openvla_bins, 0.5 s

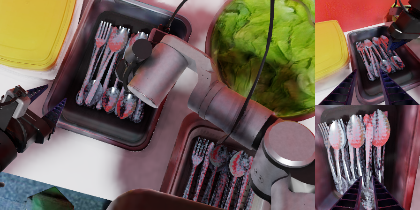R -50 -56 1100, -19 -5 98, 91 37 20, 24. L -220 -22 993, 53 -61 59, 80 58 -12, 48. Camera 1130, 0 -21 -98

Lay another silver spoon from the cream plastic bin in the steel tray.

141 132 67 129 129 127 136 128 128 128 128 128 128 121
